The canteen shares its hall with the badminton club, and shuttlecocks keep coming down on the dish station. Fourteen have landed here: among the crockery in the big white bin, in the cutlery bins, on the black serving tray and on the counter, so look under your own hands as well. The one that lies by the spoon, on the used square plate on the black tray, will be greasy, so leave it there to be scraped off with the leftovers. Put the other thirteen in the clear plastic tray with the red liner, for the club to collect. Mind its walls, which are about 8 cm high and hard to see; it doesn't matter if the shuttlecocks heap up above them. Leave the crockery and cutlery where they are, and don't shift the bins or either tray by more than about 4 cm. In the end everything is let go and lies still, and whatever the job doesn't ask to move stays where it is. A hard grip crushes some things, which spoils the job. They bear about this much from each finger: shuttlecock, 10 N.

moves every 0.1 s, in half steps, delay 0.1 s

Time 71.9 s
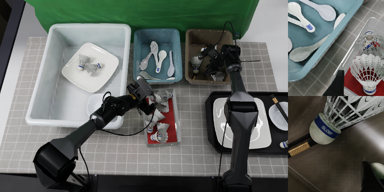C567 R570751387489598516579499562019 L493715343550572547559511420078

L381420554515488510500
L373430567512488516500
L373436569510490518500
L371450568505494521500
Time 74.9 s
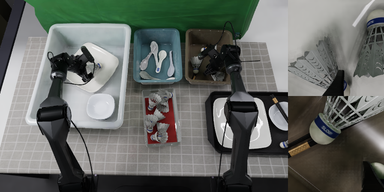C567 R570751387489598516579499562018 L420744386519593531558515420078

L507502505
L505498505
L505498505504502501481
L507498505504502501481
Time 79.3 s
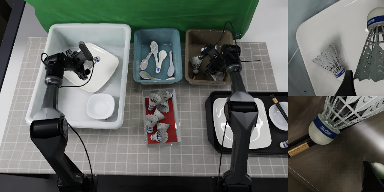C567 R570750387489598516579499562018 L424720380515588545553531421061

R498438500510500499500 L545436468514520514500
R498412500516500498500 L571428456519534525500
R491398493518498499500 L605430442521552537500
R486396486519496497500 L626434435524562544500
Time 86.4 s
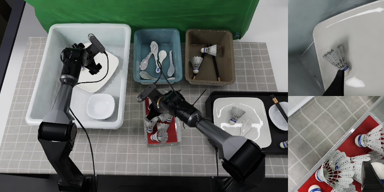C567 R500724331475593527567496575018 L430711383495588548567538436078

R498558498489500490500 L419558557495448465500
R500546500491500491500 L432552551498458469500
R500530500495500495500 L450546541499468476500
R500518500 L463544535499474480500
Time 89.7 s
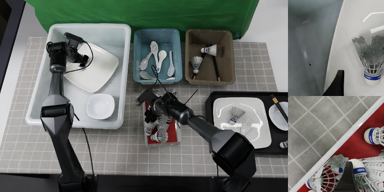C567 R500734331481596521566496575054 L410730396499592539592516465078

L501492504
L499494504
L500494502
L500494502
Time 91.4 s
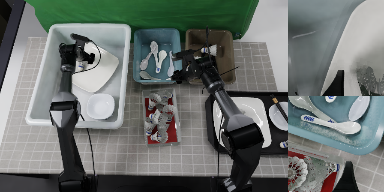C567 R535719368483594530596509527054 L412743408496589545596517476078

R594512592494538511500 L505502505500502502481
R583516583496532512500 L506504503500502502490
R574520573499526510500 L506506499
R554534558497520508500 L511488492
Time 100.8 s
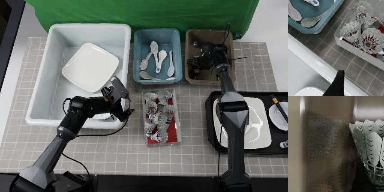C567 R554749392483596521599517500032 L469700326542582540559508420077

L354498463510468532500
L364504464508466527500
L381504469507466523500
L395504473505468519500
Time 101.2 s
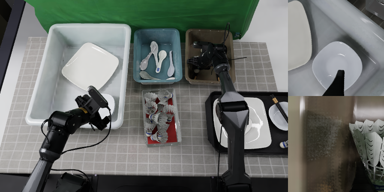C567 R554749392483596521599517500032 L450700321524585548568521430077

L412502479504470515500
L424500481505472511500
L439500485503478508500
L451498487503482507500
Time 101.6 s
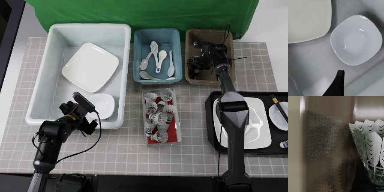C567 R554749392483596521599517500032 L436701317510585551576527441077

L469498493503488505500
L480496495504492503500
L488496498504496503500
L490494501
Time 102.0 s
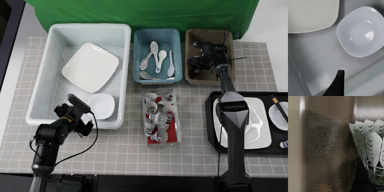C567 R554749391483596521599517500032 L432702316506585552579528445077

L492494501
L492494501
L492494501
L492494501
L492494501
L492494501
L492494501
L492494501
L494496501
L496496499
L496498499
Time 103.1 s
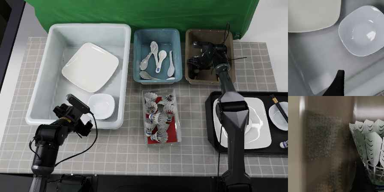C567 R554749391483596521599517500032 L432701316505585552578529445077

L498498500
hold
hold
R500500500500500500506
R500500500500500500506
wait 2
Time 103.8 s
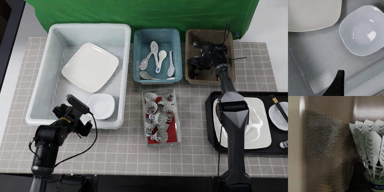C567 R554749391483596521599517500037 L431701316505585553579529446077

hold
hold
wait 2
R500500500500500500492
R500500500500500500492
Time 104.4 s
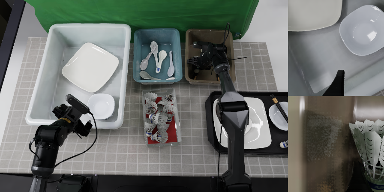C567 R554749391483596521599517500034 L431701316505585553579529446077

hold
hold
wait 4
R502478498504502501500
R505454495506502501500
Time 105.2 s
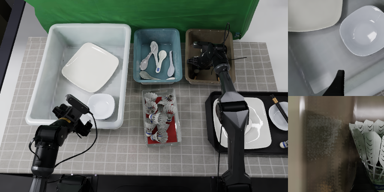C567 R554749391483596521599517500032 L431701316505585553579529446077

R506416489512502500500
R504386486518500499500
R499390478516498498500
R492408473514498498500
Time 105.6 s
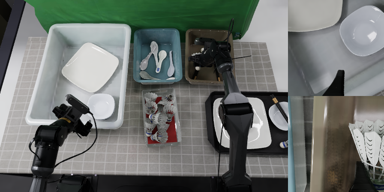C567 R554736390483595526598518501032 L431701316505585553579529446077

R495448479508498497500
R497478490
R502494498
R504498503
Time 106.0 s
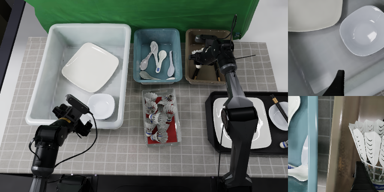C567 R552728386483594529598517503032 L431701316505585553579529446077

R505494505
R505492507
R505492507
R505492507
R505492507
R505492507
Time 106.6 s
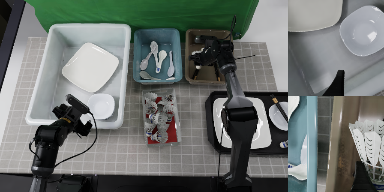C567 R552728386483594529598517503032 L431701316505585553579529446077

R503494505
R504496503
hold
hold
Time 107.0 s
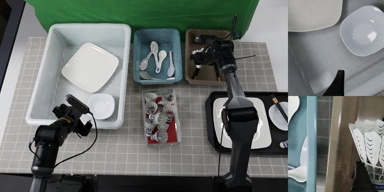C567 R552727386483594531599516503032 L431701316505585553579529446077

hold
R488494486500498500500
R474488470498494498500
R451480447499486496500
R431476430501480496500
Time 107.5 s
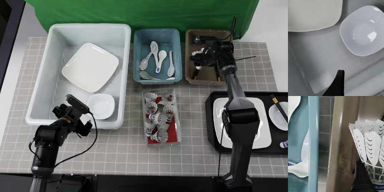C567 R550725382484594529599515506032 L431701316505585553579529446077

R412472411505472495500
R403470399509464493500
R400482393509460491500
R400494393509458491500
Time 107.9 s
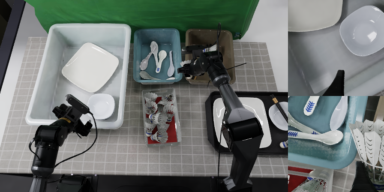C567 R534720365482594529596512524032 L431701316505585553579529446077

R409508402507460493500
R418516411507462493500
R428524425503466492500
R439530435501470492500
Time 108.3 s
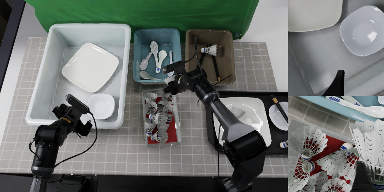C567 R519722349479594528589507545032 L431701316505585553579529446077

R456538451497476493500
R467544463495482493500
R481540477495488493500
R486538486493492493500
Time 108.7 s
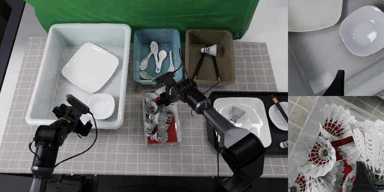C567 R513727342479595524584505554032 L431701316505585553579529446077

R493530493495496495500
R496522497496498497500
R498514498
R498514500
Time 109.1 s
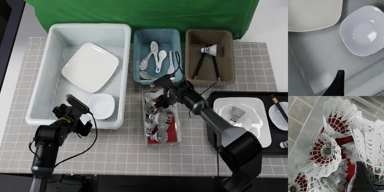C567 R513729341480595523584505555032 L431701316505585553579529446077

R500514498496498497535
R500512498496498497535
R498512498496498497522
R498512498
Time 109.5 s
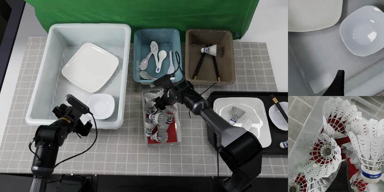C567 R513730341480595523583505555066 L431701316505585553579529446077

R498512498
R500512498
R500510498
R500508498
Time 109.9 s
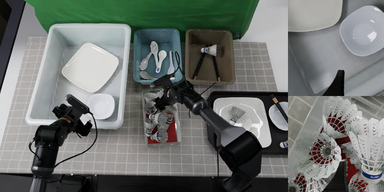C567 R513730341480596522583504555066 L431701316505585553579529446077

R498506498
R498506498
R500506498
R500506498
R498506498
R498506498
R500506498
R500506498
R498506498
R498506498
R500506498
R500506498
R500506498
R498506498
R498506498
R498504498
R500504500
R500504500
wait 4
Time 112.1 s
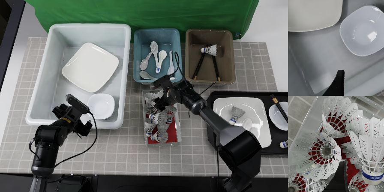C567 R513731341481596522583504555066 L431701316505585553579529446077

hold
hold
hold
R510480503506500503500
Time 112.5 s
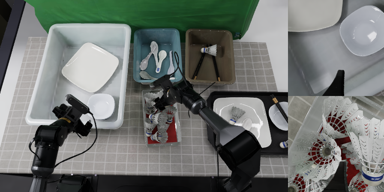C567 R513731341481596521583504556066 L431701316505585553579529446077

R519458511512498504500
R545440539518492501500
R572434565525488497500
R600438593528480488500
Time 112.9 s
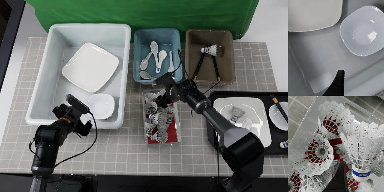C567 R518725346480594527581500559066 L431701316505585553579529446077

R614444609531472482500
R620452618530464474500
R622464621529458468500
R622486621524452461500
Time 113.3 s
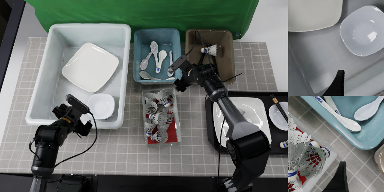C567 R537716366484590541567480571066 L431701316505585553579530446077

R622500619520448456500
R621522616516446456500
R621536614512446455500
R614542607512454459500
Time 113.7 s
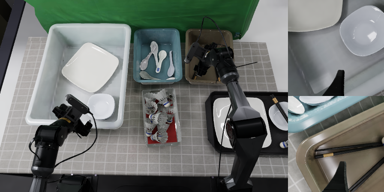C567 R556718387492588547536459584066 L431701316505585553579530446077

R605542600511460463500
R591538586512468469500
R580536576512474473500
R564536562509482481500
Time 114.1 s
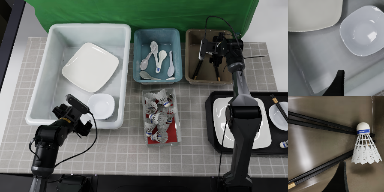C567 R571727403497586551509449586066 L431701316505585553579530446077

R551536552506486485500
R537532536505494491500
R527526524
R516512514
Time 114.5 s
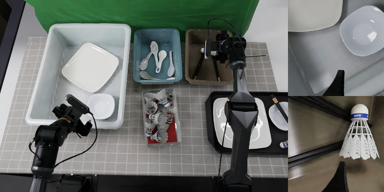C567 R577734410499585552501448585066 L431701316505585553579530446077

R512498512
R509492505
R510492503
R510492501
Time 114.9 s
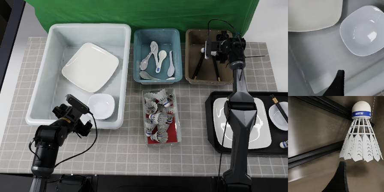C567 R578735411499585553501447585066 L431701316505585553579530446077

R510492501
R508492501
R508492503
R508492503
R508492501
R508494501
R508494501
R508494501
R508494501
R508494501
R508494501
R508494501
R508496501
R506496501
